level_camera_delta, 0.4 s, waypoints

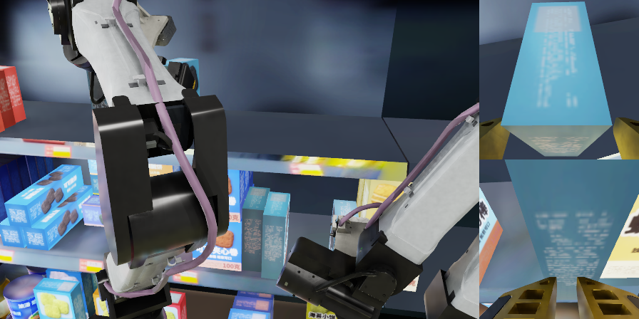R 175 430 552, 16 41 90, 98 1 -18, 14. L -126 142 647, 34 48 81, 92 2 -40, 74. Camera 487, 0 38 93, 100 0 0

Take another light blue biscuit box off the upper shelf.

R500505525498496501499 L502504507501499501451
